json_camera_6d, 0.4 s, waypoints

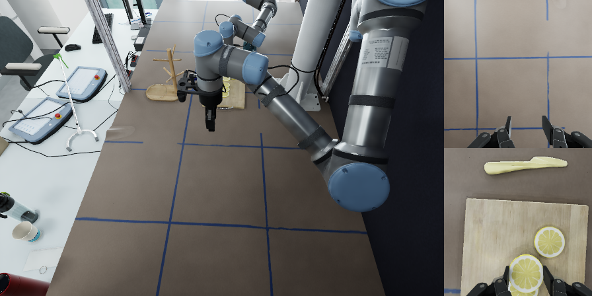R 24 -424 1467, 1 58 82, 100 1 -1, 57. L -36 -88 865, 0 58 81, 5 -81 58, 56. Camera 999, 0 -58 -82
{"right": {"position": [0.024, -0.424, 1.467], "rotation": [0.014, -0.817, 0.576, 1.000, 0.008, -0.012], "gripper": 0.057}, "left": {"position": [-0.036, -0.088, 0.865], "rotation": [-0.999, -0.043, 0.031, 0.053, -0.813, 0.581], "gripper": 0.056}}

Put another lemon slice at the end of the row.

{"right": {"position": [0.021, -0.419, 1.469], "rotation": [0.069, -0.815, 0.575, 0.998, 0.053, -0.044], "gripper": 0.017}, "left": {"position": [-0.036, -0.088, 0.865], "rotation": [-0.999, -0.043, 0.032, 0.053, -0.812, 0.581], "gripper": 0.056}}
